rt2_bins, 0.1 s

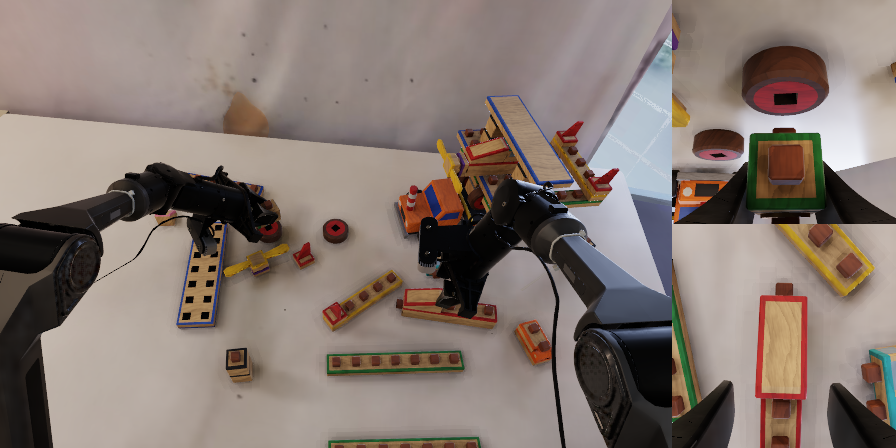R 386 -162 91, -1 26 -97, 100 -2 -2, 48. L 516 168 72, 45 -55 -70, 79 61 3, 31. Camera 2 -36 733, 60 8 -79, 13 -99 0

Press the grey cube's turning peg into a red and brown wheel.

0 128 128 128 128 128 128 128 128 128 128 128 128 128 255
